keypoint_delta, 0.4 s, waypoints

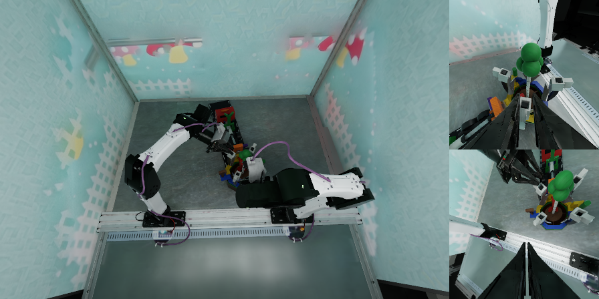R 54 631 212, -41 78 47, 91 31 27, 4. L 15 705 384, 85 42 -31, -34 -1 -94, 19. Camera 953, -1 88 48, 100 1 0

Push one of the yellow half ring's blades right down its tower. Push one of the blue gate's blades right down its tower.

R537511523510479537502477531 L500494498501506510497504502
